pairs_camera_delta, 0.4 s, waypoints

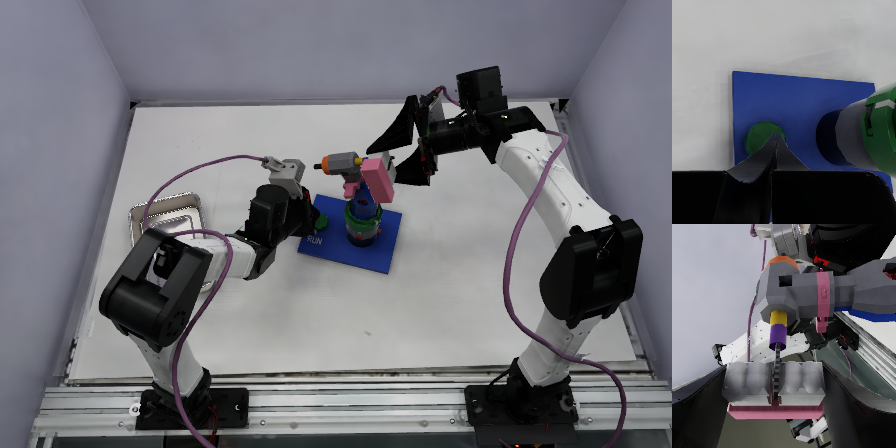R 79 -109 840, -92 11 37, 35 63 69, 70. L -45 -26 1049, 46 -47 76, 87 7 -48, 0. Camera 969, 1 -50 -87

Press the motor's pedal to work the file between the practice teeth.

R: position x=+2 y=+1 z=+2 rotation rx=-0.9 ry=+0.2 rz=-0.5 grip=-41 | L: position x=+0 y=+0 z=+0
